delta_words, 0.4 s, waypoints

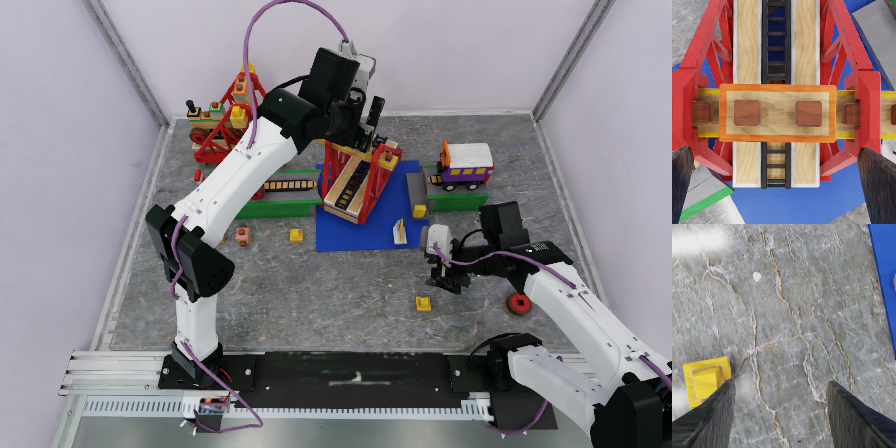R 176 746 299, -74 64 21, 20 -8 98, 44. L 11 573 538, 36 64 68, 89 -1 -46, 79. Camera 850, -3 87 49, 100 3 0

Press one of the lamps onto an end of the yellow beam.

R right 10 down 27 near 34 tipnear 5 ccw 8 tipright 7 open 1 L right 0 open 1
